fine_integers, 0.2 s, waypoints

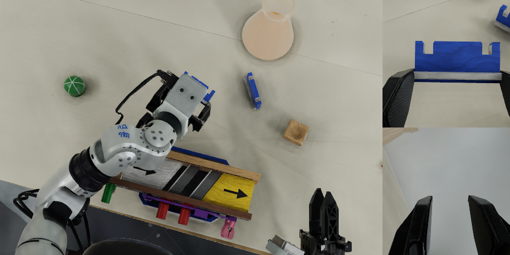R 237 -232 130, 93 20 30, -23 -30 93, 28. L 376 18 78, 74 -23 -63, -38 -92 -11, 65. Camera 102 -44 918, 25 6 -97, 22 -98 0
23719,-23154,12970,10687,10281,17047,2826,37622,1785,7830,27052,-6166,13208,6533

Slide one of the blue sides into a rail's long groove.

28700,-24139,15704,13205,6763,17540,2378,36608,751,12688,24085,-7936,17082,2480
